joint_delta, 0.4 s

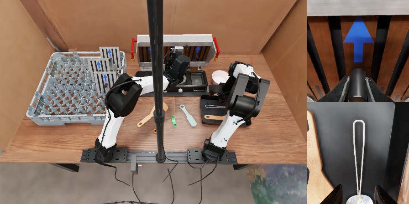R joints -21 105 74 -62 -3 -107, 300 -361 85, -1 3 -100, 100 -7 -1, 30. L joints -48 121 89 14 -47 -12, 480 -90 233, 97 1 -23, 0 -100 -2, 16. Camera -196 12 880, 52 1 -86, 1 -100 -1

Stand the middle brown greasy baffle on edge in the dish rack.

R500500500500500500501 L500492506498501495484
